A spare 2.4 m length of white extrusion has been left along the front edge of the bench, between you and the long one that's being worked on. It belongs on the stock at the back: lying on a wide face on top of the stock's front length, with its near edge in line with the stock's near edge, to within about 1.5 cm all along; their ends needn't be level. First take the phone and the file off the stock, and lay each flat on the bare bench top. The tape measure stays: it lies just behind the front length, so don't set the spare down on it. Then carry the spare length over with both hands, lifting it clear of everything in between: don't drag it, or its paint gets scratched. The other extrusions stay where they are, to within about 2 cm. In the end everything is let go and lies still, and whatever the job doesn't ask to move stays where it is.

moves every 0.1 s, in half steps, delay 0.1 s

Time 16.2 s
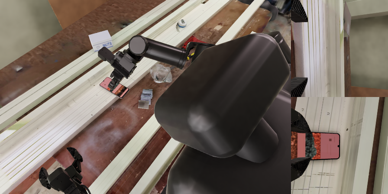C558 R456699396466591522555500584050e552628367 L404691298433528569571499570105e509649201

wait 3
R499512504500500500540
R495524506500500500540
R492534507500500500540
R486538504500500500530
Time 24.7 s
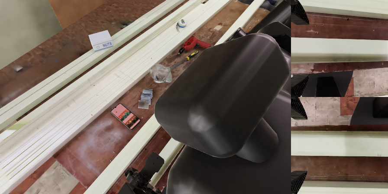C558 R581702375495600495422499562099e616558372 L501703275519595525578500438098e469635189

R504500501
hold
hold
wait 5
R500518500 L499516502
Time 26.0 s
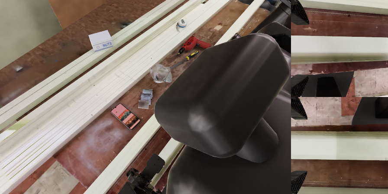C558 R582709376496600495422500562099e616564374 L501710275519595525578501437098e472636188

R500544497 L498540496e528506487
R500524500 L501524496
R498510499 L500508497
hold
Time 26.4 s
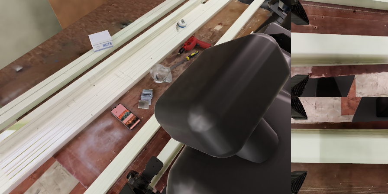C558 R582716375496600495422500562099e615572375 L501716275519595524579500438098e476637186

hold
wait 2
R500500500500502500460 L500500500500500500460
R500500500500502500460 L500500500500500500460
R500500500500500500460 L500500500500500500460
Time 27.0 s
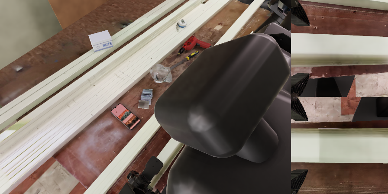C558 R582717375496600495422500563087e615572375 L501716275519595524579500439086e476637186

R500500500499500502460 L500500500500500500460
R500500500499500502460 L500500500502500501460
R500500500500500500460 L500500500502500501460
R500500500500500500460 L500500500500500500460
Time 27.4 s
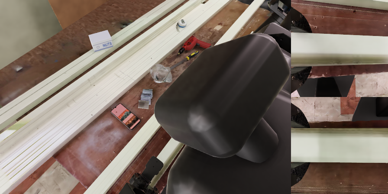C558 R582717376495600495422499563064e615572375 L501716275519595524579500439064e476637186

hold
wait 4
R500486500 L500488500
R500474500 L500476500
R499448502 L499448504503500502490
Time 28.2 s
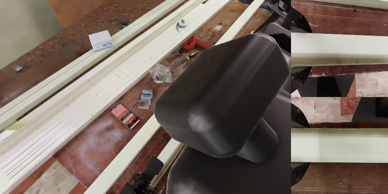C558 R582715375495600494422500562064e615570375 L501715274519595523579499438064e475637186

R495430503503500502490 L495426506505500504490
R485412509 L483410512506500505490
R478404511505502504490 L473402517506502505490e462494526
R447414524506504505490 L440410534506502505490e457490525
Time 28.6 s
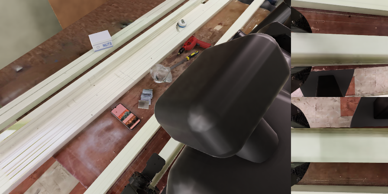C558 R581701375495600495422499563064e616558372 L500701274518595524579500438064e470636189

R425426532505504504490 L415424545507504503490
R403432541505502507490e494478495 L393430553508502506490
R399434542505502507490e493488499 L388430554508502506490
R401436541505502507490 L389432552508504506490
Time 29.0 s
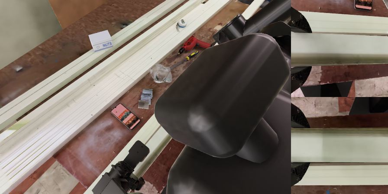C558 R568687380493600497424497565064e616550369 L485688281518595525577502436064e461632193

R399438540505502507490 L386430552507502508490e464480520
R395442542505502507490 L383436553507502508490e466482524
R394446543505502507490 L384444556507502508490
R387458545505502507490 L378454553507500508490
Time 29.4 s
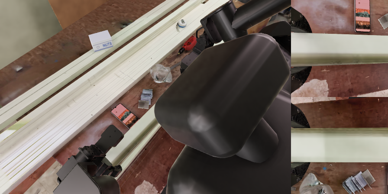C558 R550676387492600499425495566064e615554371 L464677290517595526575505434064e453628198

R383468547505502507490 L378464553505500507490
R380482547503500505490 L379476552505498504490
R380492547503500505490 L379484552505498504490e464474535
R380498545502500507490 L379490549505498504490e463470537
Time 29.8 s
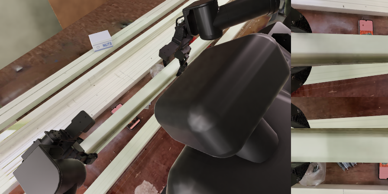C558 R529671396491600501426493567064e609574379 L442673300516595528574507434064e447625204

R379498542499502507490 L377488548503498505490
R380496545e407634505 L380490547
R378494546e394602505 L379490549
R380496545 L380490547
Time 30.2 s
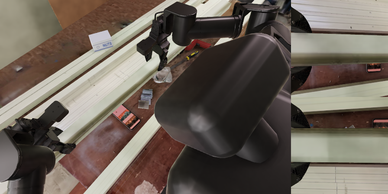C558 R506672405490599501426491567064e593601382 L420673309515595528574508434064e441621213

R381494546502500504490 L382490549505498504490
R392514542 L393512545
R404536536 L403534541
R438566522498502499490 L436562526498498499490
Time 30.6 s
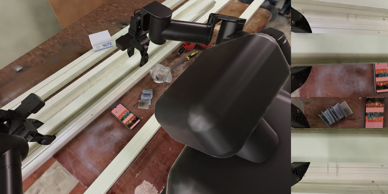C558 R485676413488599502426489566064e572612382 L398676317513595529574510434064e438617227

R464582512497502498490 L462578516
R485584506 L485578509497498498490
R494574501497500498490 L493570505
R497552500 L495546506501500498490
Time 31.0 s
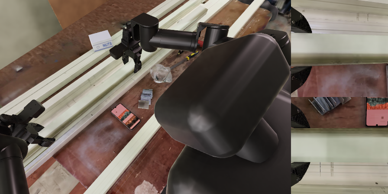C558 R479692416490599501426492566064e561616378 L392693319515595527575507434064e439617238

R498536499 L495530503
R497516500 L494506508
R498504503 L495494509
R498496503 L493488509
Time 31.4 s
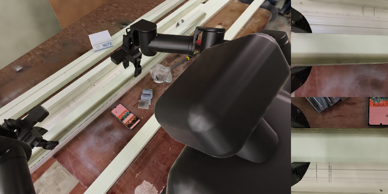C558 R479699415491600500426493566064e559618377 L392700319516595526575506434064e441618242

R498496503 L493486509
R498496503 L494486508
R498496503 L495488509
R498496503 L495488509
R498496503 L495488509
R498496503 L495488509
R498496503 L495488509
R498496503 L495488509
R498496503 L495488509
R499496502 L495490506
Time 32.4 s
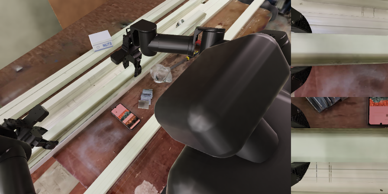C558 R478699415490600500426493567064e559618377 L392700319515595527575506434064e440617242

L496492505
L498494503
L498494503
L498496503
L499496502
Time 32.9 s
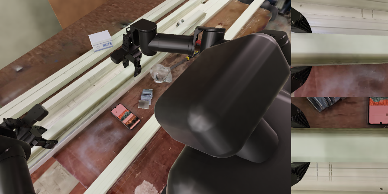C558 R478698416490600500426492567064e559618377 L392699320515595527575507434064e440617242

hold
hold
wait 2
R500510500 L499508502
R500518500 L499516502
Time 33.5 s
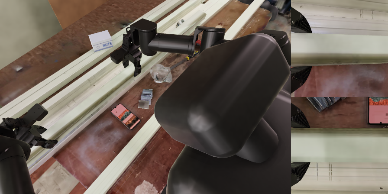C558 R478698416490599500426492567064e559618377 L392699320515595528575507434064e440617242

R500524500 L499522502
R498526499 L500524500
R500524497 L500522500
R500520497 L500520500
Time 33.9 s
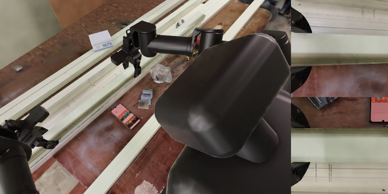C558 R478702416490599501426492567064e558619376 L392702320515595528575508434064e441617245

R501518498 L500518500
R500518497 L500516497
R500512497 L501512498
R501506496 L501508498e501496511
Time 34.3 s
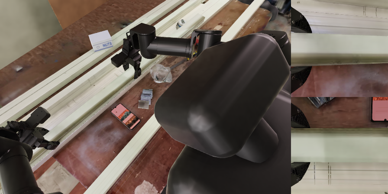C558 R478705416490599500426492567064e557620375 L391705320515595528575508434064e442617247

R501504498 L501506498
L501506498
L500506497
L500506497
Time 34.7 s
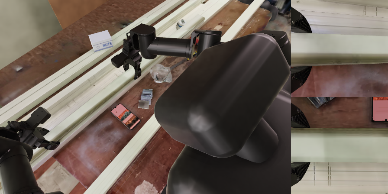C558 R478705416490600500426492567064e557620375 L392705320515595528575508434064e442617247

L500506497
L500504497
L500504497
L500504497
L501504498
L501504498
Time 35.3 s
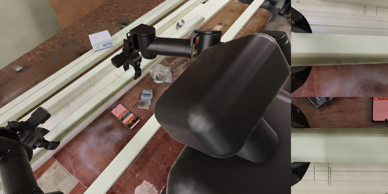C558 R478706416490600500426492567064e557620375 L392705320515595528575508434064e442616247

L501504498
L501504498e501496508
L501504498e501496508
L500504497e502498510
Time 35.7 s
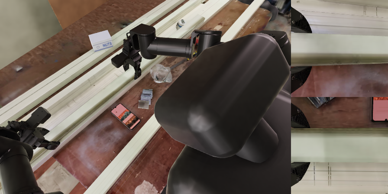C558 R478706416490600500426492567064e557620375 L392705320515595528575508434064e442616247

L500504497e502498510
L500504497
L501504498
L501504498
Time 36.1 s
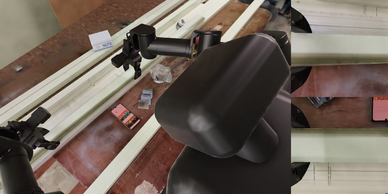C558 R478706416490599500426492567064e557620375 L391705320515595528575508434064e442616248

R501500498498500499535 L501504498498500499535
R501500498498500499535 L501504498498500499535
R500500500500500500532 L501504496497500500532
R500498503500502500517 L503512490496500499516
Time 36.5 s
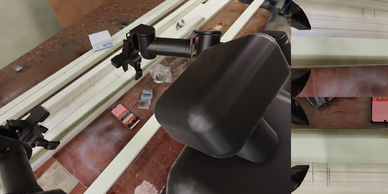C558 R478706416490600500426493567087e556620375 L391704322515594529575508434088e442616249

R500498503500502500506 L504514488
L503514487
R502498504 L504514488
R502498504 L506514489
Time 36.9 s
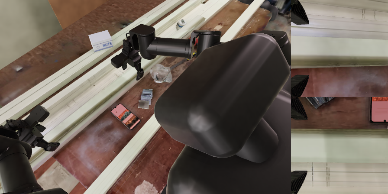C558 R478706416490600500426493567098e556620375 L391704322515594529575508435099e442616249

R502498504 L506514489
R502480504 L506494489
R502462504 L506476489
R504424501 L508440483
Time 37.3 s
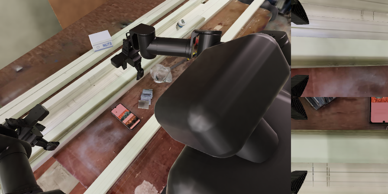C558 R478704415491600499426494567098e558619376 L391701322515595529575508435099e441616246

R507394498 L513416477
R518386487 L527406470
R534392473 L542412460
R533424475 L538444462
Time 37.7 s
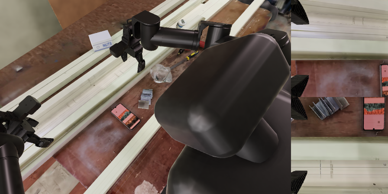C558 R481684413491600499426493567098e564615380 L394682318515595529575508435099e438616234

R523452480 L528468471
R513480490 L518494481
R507494498 L506508487
R504502501 L502516488
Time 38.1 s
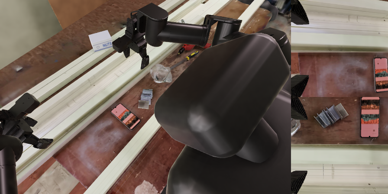C558 R485675409490599500426493567098e571612382 L398673315515594529575508434099e437616226

R504502501 L502516488
R503500502 L502516488
R503500502 L502516488
R503500502 L502516488
L502512491
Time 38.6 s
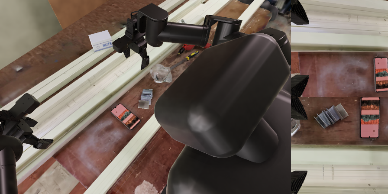C558 R485675409490600500426493567098e571612382 L398674315515595529575508434099e437616226

R503500502 L502508494
L501506496
L501504496
L500504497
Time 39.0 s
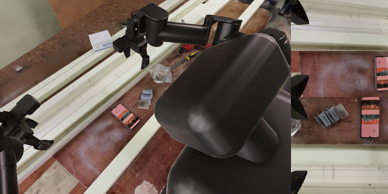C558 R485675409490600500426493567098e571612382 L399675314516595528575507434099e437616225

hold
hold
hold
hold
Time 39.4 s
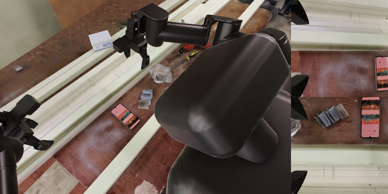C558 R485675409490600500426493567098e571612382 L399675314516595528575507434099e437616225

hold
hold
hold
hold
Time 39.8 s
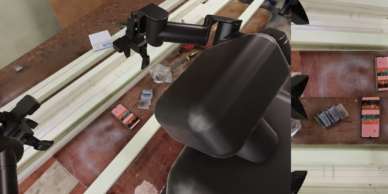C558 R485675409490600500426493567098e571612382 L399675314515595528575507434099e437616225

hold
hold
hold
hold
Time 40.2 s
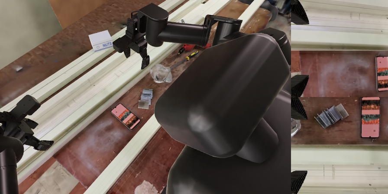C558 R485675409490600500426493567098e571612382 L399675314515595528575507434099e437616225

done
